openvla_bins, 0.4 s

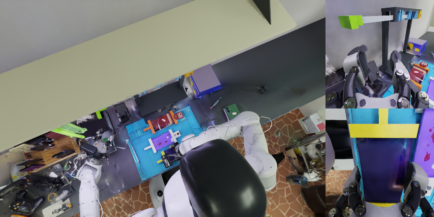R 76 273 1160, -29 38 88, -42 -87 23, 89. L -273 107 966, 39 -92 2, 92 38 -10, 40. Camera 1228, 0 -27 -96

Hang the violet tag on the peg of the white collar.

128 129 129 128 128 128 145 127 145 144 114 134 198 85
